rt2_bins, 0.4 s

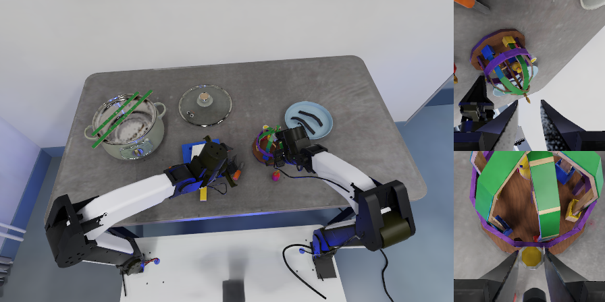R 319 -212 66, 47 14 -87, 25 -97 -2, 21. L 275 -33 195, 65 -50 -58, 76 41 50, 20. Camera -118 -3 891, 50 -2 -87, -7 -100 -2

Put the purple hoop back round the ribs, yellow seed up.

0 128 128 127 128 128 128 255 128 128 128 128 128 128 198
